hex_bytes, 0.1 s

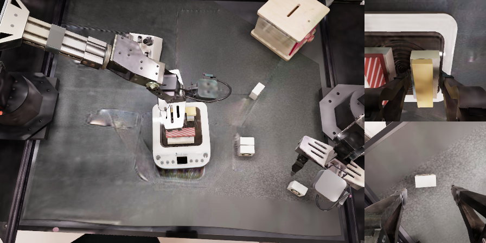R 298 722 103, -23 91 -33, -82 -1 57, 63. L -10 745 287, 20 98 0, -4 1 100, 36. Camera 800, 0 94 33, 100 0 0

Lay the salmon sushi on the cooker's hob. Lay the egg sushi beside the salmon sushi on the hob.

800800800800800800000800800800800800800A9F
